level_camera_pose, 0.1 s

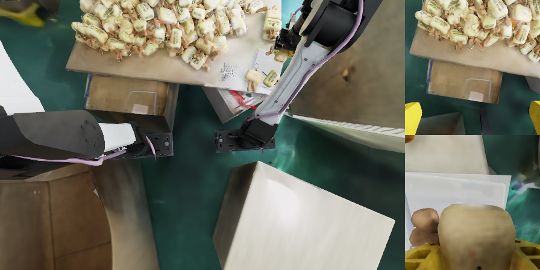R 362 660 456, 0 100 -1, 97 0 -26, 46. L -260 297 328, -5 89 45, 100 1 9, 94. Camera 736, 3 99 15, 100 -3 0
R590665364500600499597500474046 L435574332495589545600501509094

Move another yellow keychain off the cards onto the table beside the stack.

R580666367499600499596501473042
